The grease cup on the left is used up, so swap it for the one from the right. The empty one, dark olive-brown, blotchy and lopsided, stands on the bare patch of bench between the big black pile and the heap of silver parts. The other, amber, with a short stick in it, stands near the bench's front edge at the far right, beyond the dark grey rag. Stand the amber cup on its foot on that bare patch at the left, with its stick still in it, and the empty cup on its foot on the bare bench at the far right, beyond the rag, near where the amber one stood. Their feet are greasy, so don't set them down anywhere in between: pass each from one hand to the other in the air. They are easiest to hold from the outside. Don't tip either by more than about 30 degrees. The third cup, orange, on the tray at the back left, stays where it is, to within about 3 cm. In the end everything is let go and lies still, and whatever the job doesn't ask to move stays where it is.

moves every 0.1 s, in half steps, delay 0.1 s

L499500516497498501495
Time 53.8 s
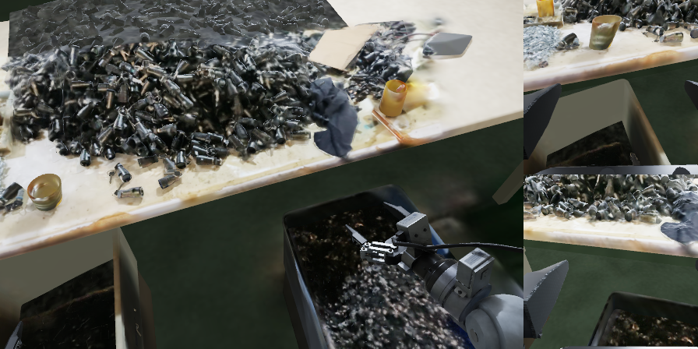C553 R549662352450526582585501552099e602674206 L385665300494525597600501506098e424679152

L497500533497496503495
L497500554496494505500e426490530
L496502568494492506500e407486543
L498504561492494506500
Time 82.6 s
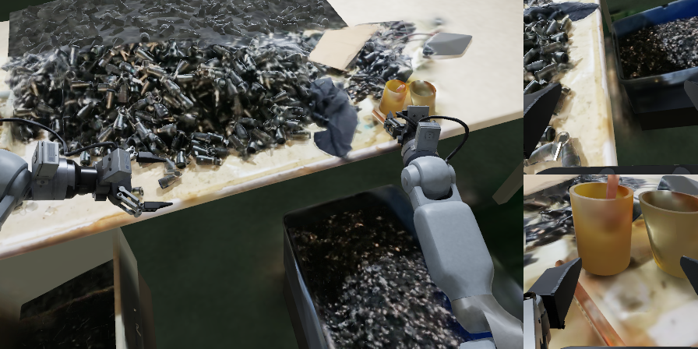C553 R597679444515526595599493486080e596674282 L454658367583547531523522405098e375622254

R485496506
R486498504501504503500
R486500504
R481502506501504503500e495496509
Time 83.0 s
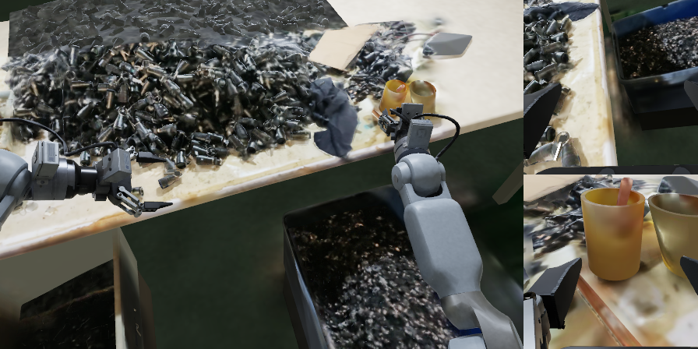C553 R594679445517526595598495483080e592675284 L454658367583547531523522405098e375622254

R487500506e497494509
R485500506500502500500
R495500503
R496502501
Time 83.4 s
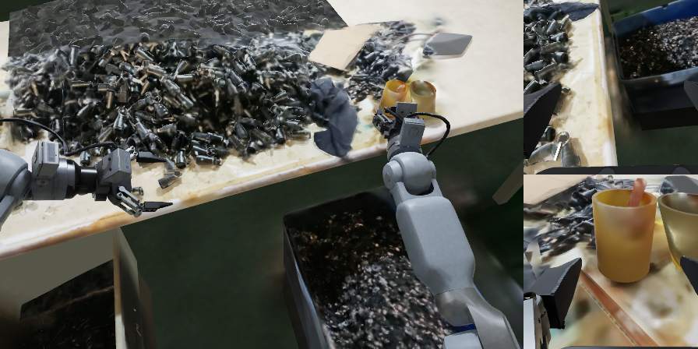C553 R591679446519525595598496481080e591675286 L454658367583547531523522405098e375622254

hold
hold
R501508509500506500500
R502514520499510502500
R500520536499510502500
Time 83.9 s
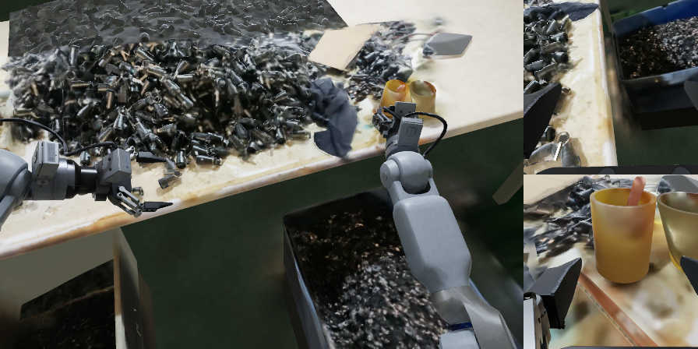C553 R592680447522525594598496478080e589675287 L454658367583547531523522405098e375622254

R508522545500512500500
R510522539499510502500
R508520532
R510514527
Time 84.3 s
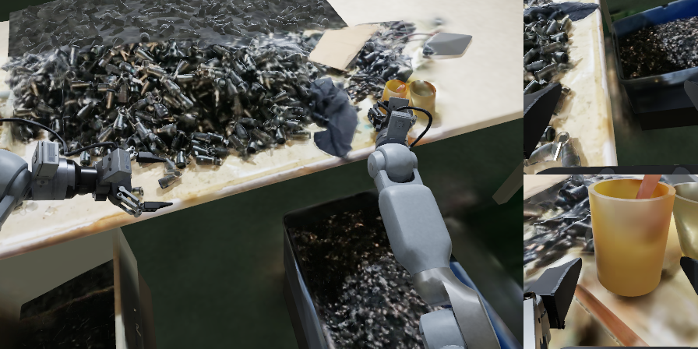C553 R592683455528525593596497472080e582673295 L454658367583547531523522405098e375622254

R507510522500502500500
R504510518
R501508515
R501504509
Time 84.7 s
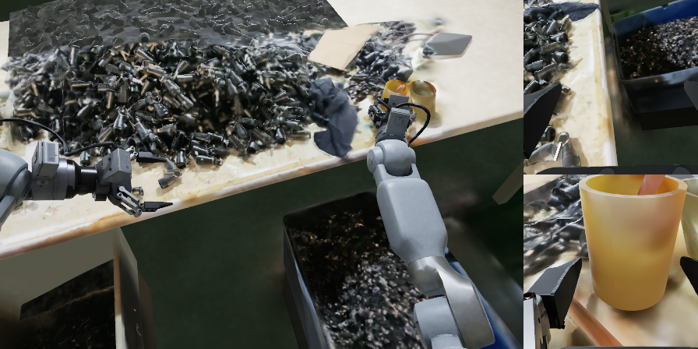C553 R594685459529525592596497471080e579670299 L454658367583547531523522405098e375622254

R501502509
R502502513
R504504514
R501504509
